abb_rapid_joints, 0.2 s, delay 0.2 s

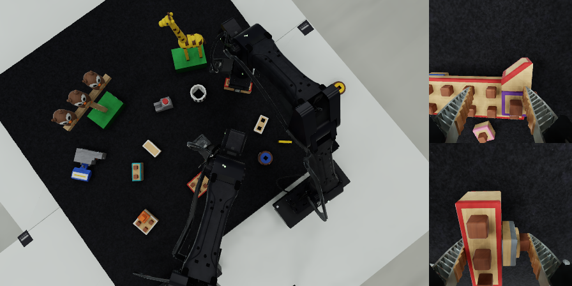R joints 0 139 120 -74 -1 -44, 458 -269 60, -6 3 -100, 69 -72 -6, 58. L joints -51 120 97 -65 -12 -59, 280 -36 88, 18 11 -98, 13 -99 -8, 51. Camera 294 -49 833, 5 -3 -100, -57 -82 0
T_ROB_R: MoveAbsJ [0.4,139.0,120.3,-74.1,-1.2,-44.4], vmax, fine, tool0;
T_ROB_R: g_MoveTo 58.4;
T_ROB_L: MoveAbsJ [-51.1,120.0,97.2,-64.9,-11.9,-58.9], vmax, fine, tool0;
T_ROB_L: g_MoveTo 51.2;

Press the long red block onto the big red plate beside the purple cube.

T_ROB_R: MoveAbsJ [8.0,132.6,117.8,-76.4,-1.0,-46.8], vmax, fine, tool0;
T_ROB_R: g_MoveTo 36.8;
T_ROB_L: MoveAbsJ [-44.1,108.7,91.3,-64.9,-10.9,-48.2], vmax, fine, tool0;
T_ROB_L: g_MoveTo 52.0;
